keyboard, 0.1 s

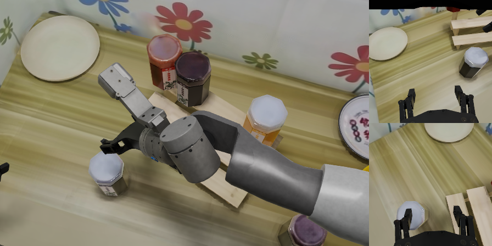R -123 705 296, -52 74 43, 70 8 71, 72. L -364 694 241, 52 57 64, 78 0 -63, 72. Camera 906, 0 91 40, 100 0 0

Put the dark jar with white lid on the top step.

R> a6 f9 s7 e1 j1
